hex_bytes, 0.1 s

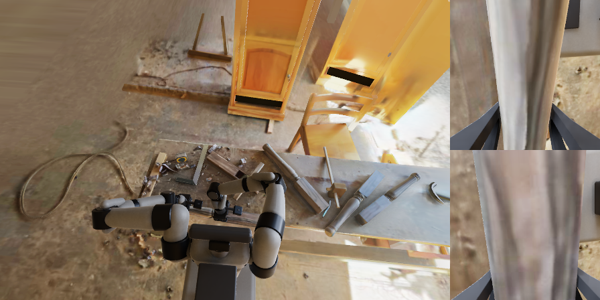R 17 1258 422, 21 98 -3, -16 1 -99, 56. L -180 1263 455, 22 97 -3, -17 1 -99, 43. Camera 1293, 1 83 56, 100 -2 0

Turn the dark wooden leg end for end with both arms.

81A7FC777800800800D3E815803779800800800FFF
